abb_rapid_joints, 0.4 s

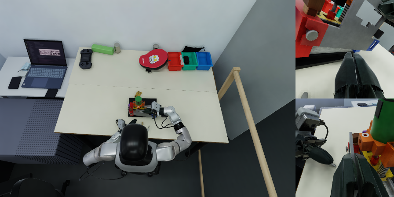R joints -30 -45 25 -4 40 19 59, 283 -24 147, 10 96 -26, 99 -10 0, 4. L joints 7 45 -49 -19 -52 -21 -4, 241 34 77, 77 -64 0, -56 -66 50, 0. Camera -155 -40 1126, 48 0 -88, 3 -100 2
T_ROB_R: MoveAbsJ [-30.5,-45.3,24.8,-4.3,40.3,19.5,58.5], vmax, fine, tool0;
T_ROB_R: g_MoveTo 3.9;
T_ROB_L: MoveAbsJ [7.0,44.5,-48.7,-18.7,-52.4,-21.4,-4.2], vmax, fine, tool0;
T_ROB_L: g_MoveTo 0.0;

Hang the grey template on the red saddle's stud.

T_ROB_R: MoveAbsJ [-31.4,-44.6,25.3,-2.9,39.9,19.0,59.5], vmax, fine, tool0;
T_ROB_R: g_MoveTo 0.0;
